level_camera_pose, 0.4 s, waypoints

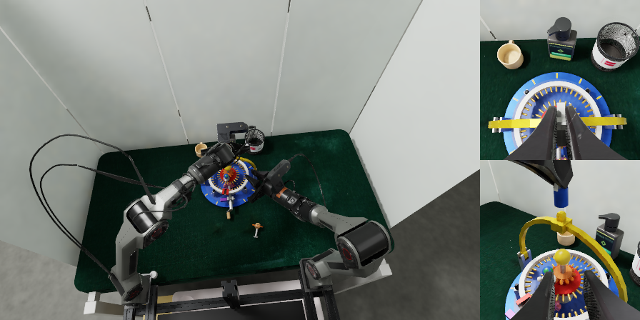R 29 830 456, -69 27 67, 70 0 71, 22. L -62 783 541, -5 77 64, 100 0 8, 6. Camera 1051, -1 85 53, 100 1 0
R507707364431527567570500571022 L485696385495577564600500508006

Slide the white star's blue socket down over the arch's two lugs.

R507707364431527567570500571024 L484698386494576565600500509000
